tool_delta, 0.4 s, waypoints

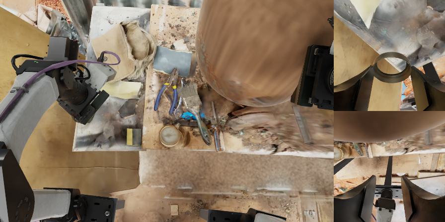R 276 465 184, 0 90 44, 99 5 -10, 41. L -228 706 233, 12 98 14, 75 0 -66, 59. Camera 778, 1 95 32, 100 -1 0

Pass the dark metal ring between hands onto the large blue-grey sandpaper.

R459336470555489526489 L567500467501557470459
